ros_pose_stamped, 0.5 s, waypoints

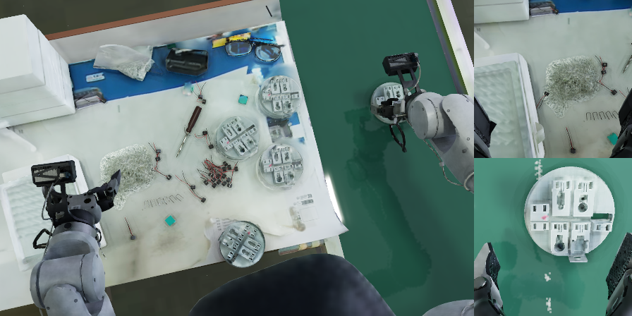R 445 -462 52, 41 -6 -91, -13 -99 1, 106. L 456 244 211, 80 -11 -59, -15 -99 -1, 121. Camera 203 10 1148, 21 -7 -98, -30 -95 0
right_pose: {position: {x: 0.4452, y: -0.4618, z: 0.0517}, orientation: {x: 0.975, y: -0.065, z: 0.214, w: 0.017}}
right_gripper: {position: 0.1062}
left_pose: {position: {x: 0.4563, y: 0.2438, z: 0.2109}, orientation: {x: 0.888, y: -0.068, z: 0.453, w: 0.029}}
left_gripper: {position: 0.1206}

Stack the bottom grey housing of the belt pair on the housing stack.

right_pose: {position: {x: 0.4562, y: -0.4817, z: 0.0445}, orientation: {x: 0.974, y: -0.069, z: 0.215, w: 0.016}}
right_gripper: {position: 0.1069}
